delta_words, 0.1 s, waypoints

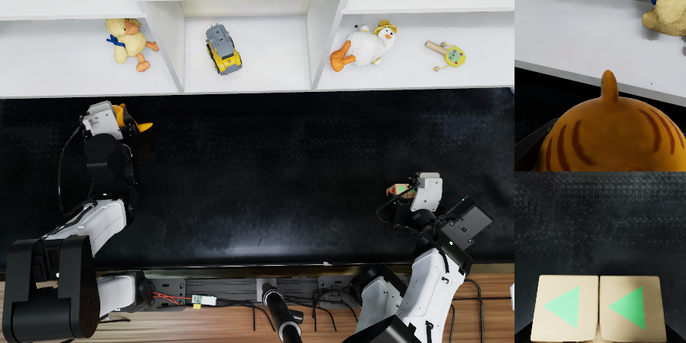R 340 827 151, -4 77 64, 100 6 -1, 49. L -315 773 325, -29 33 90, 95 1 30, 59. Camera 880, 1 97 25, 100 -1 0

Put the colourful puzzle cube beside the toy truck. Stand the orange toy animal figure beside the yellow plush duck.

R right 8 up 34 away 6 tipaway 4 ccw 2 tipright 3 close 27 L left 1 up 33 near 23 tipaway 1 close 19
